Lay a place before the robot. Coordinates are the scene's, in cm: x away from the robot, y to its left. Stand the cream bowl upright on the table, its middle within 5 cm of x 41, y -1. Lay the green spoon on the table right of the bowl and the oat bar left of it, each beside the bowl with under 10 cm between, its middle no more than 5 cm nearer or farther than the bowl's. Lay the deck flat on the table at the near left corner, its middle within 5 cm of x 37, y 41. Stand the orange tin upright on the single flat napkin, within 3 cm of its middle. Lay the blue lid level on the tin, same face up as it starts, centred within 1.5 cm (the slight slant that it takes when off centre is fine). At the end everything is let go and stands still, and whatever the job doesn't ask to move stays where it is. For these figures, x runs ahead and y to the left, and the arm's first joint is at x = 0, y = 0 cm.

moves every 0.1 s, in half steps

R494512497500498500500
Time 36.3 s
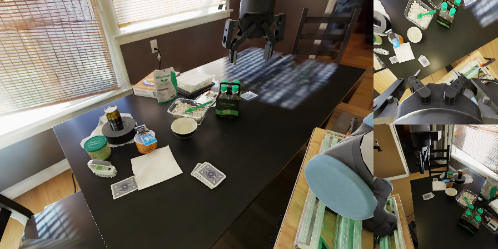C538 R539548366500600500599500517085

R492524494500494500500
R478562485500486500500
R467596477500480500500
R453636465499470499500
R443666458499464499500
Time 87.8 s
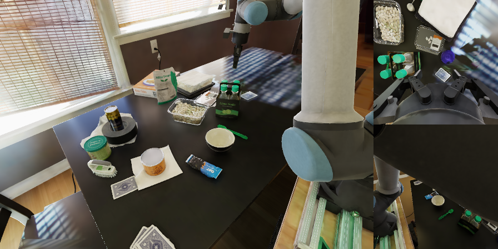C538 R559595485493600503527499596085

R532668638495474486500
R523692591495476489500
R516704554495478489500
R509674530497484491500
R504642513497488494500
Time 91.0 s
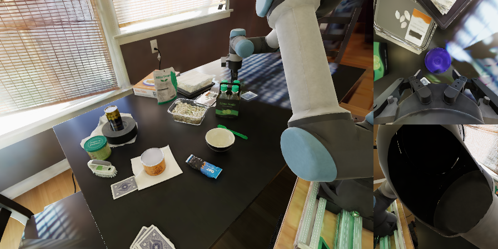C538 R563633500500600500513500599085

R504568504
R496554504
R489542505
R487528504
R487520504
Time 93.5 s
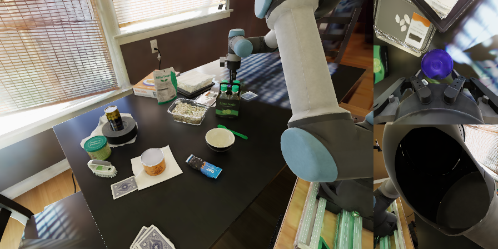C538 R561632500500600499513501599080

R503494500
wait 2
R501504499
R501506499
R501506499
R501506499
R503506500
R503504500
R503504500
R497492494
R495478489
R482440473
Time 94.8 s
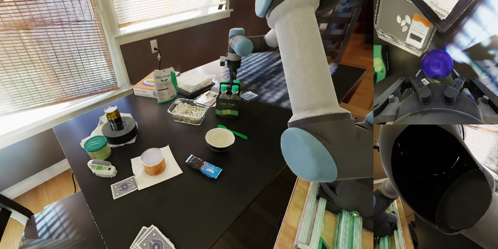C538 R561631500500600499513501599080

R471400458
R456360440
R442330425
R426322402
R415322385
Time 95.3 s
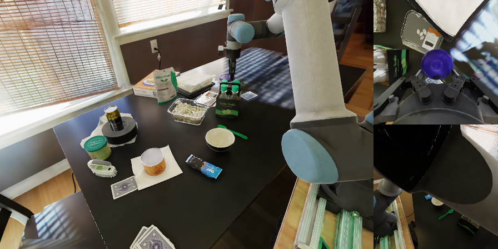C538 R556612491500600499514501599080

R400344363
R389364346
R378398329
R371426319
R367452312
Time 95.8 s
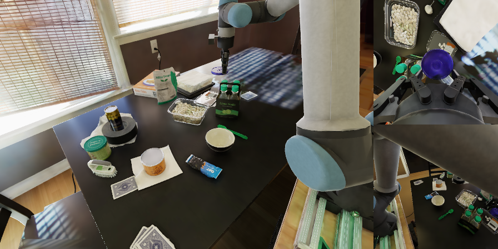C538 R540594469500600499514501599080

R364470306
R364482306
R363488305
R364490303
R364492303
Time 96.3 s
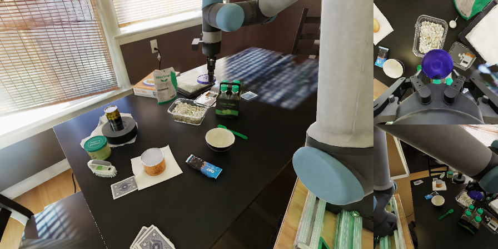C538 R521592440500600499514501599080

R364496303
R364498303
R366508305
R366516305
R369528305
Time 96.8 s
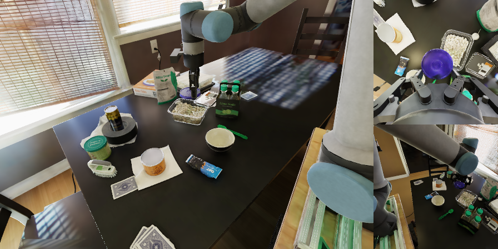C538 R501594412500600499514501599080

R370538306
R373552309
R374564310
R375576315
R378586315
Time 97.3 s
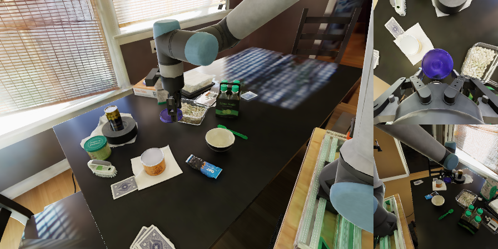C538 R483602385500600500514500599079

R382596322
R389604329
R412608365
R434608397
R459590434
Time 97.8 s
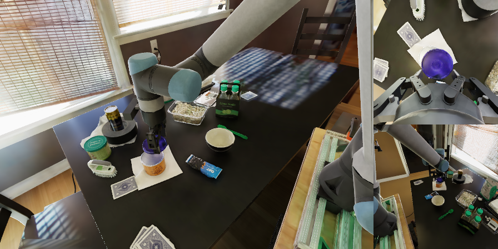C538 R468617363500600500514500599079

R475574460
R485552476
R492534483
R495520489
R496512490
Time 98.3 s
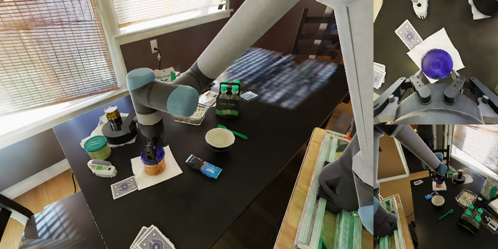C538 R466624361500600500514500599080

R496508490501498499514
R499506490500498497505
R499506490500498497505
R500506489499498499505
R500506489
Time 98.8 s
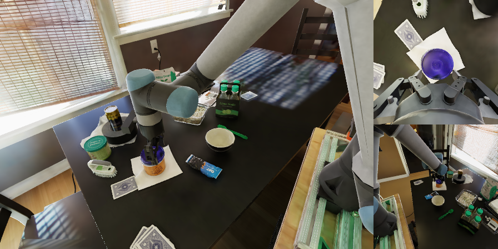C538 R466625360500600500514500599085

R499504490
R497502491
R499500493
R499500496
hold
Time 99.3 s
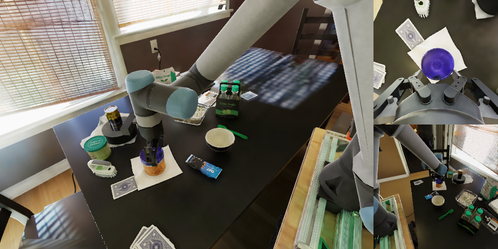C538 R466625359500600500513500599085

hold
R506492500
R514486500
R518464499
R523442501
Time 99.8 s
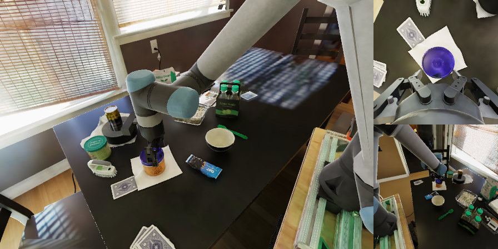C538 R467624358500600499513501599085

R524406502
R525374503
R525362506
R524356508
R520378509
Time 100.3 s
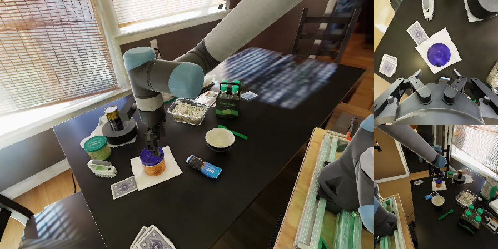C538 R470608357501600499512501599085

R515400510
R510432510
R507456510
R503472511
R503482511
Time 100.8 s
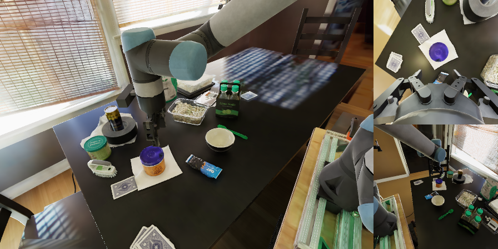C538 R472599357501600499512501599085

R501486513
R501488513
R501490513
R501492510
R500496506
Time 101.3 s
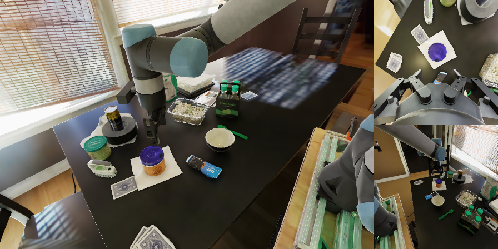C538 R472598358500600499513501599085

hold
hold
hold
hold
hold
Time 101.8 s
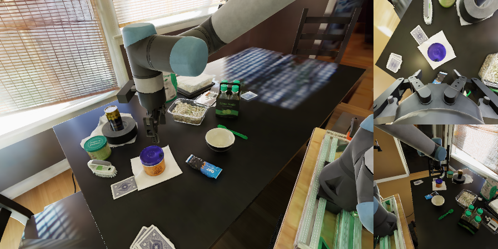C538 R472597359500600500513500599085

hold
hold
hold
hold
hold
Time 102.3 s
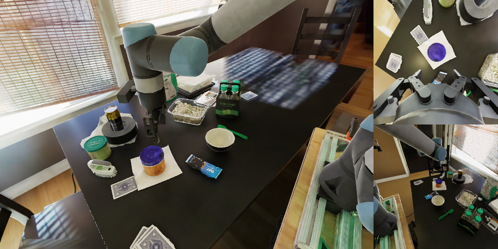C538 R472597359500600500513500599085

hold
hold
hold
hold
